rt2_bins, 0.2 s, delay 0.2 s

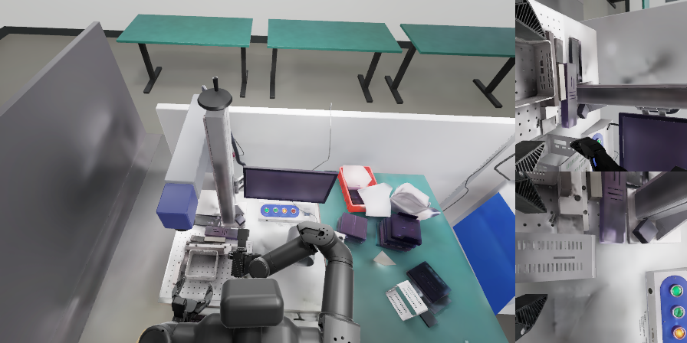R 391 39 137, 48 -2 -88, -5 -100 -1, 92. L 261 226 191, 95 -12 -29, -13 -99 1, 108. Camera -72 -17 1323, 63 2 -77, 5 -100 2

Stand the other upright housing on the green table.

0 129 128 125 128 128 128 47 128 128 128 128 128 128 0
